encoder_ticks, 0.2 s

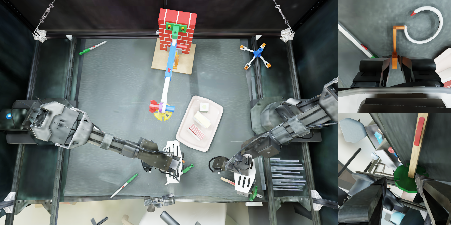R joints 33 -1 51 60 44 10, -272 -309 68, -61 -19 -77, 76 -43 -49, 35. L joints -19 38 -14 7 51 156, -168 -69 26, 1 -25 -97, 100 0 1, 7. Camera -165 -10 877, 23 -1 -97, -1 -100 1
2426,2034,2629,2733,2550,2157,35,1829,2477,1891,2133,2633,3818,7

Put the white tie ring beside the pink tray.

2426,2034,2629,2733,2550,2157,36,1835,2482,1893,2132,2624,3814,0
